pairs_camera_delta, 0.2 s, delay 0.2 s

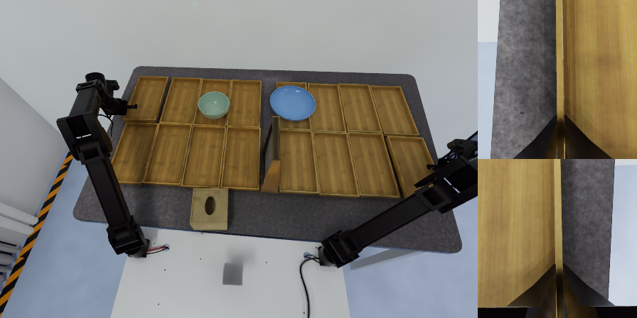R 723 35 899, 1 5 100, 100 8 -1, 5. L -487 -199 1042, 2 8 100, 100 3 -3, 5. Camera 834, -1 -50 -86

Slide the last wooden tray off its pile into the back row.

R: position x=+1 y=-2 z=+10 rotation rx=+1.5 ry=+0.9 rz=-0.8 grip=-5 | L: position x=+3 y=-2 z=+7 rotation rx=+2.9 ry=+0.4 rz=+0.5 grip=-5
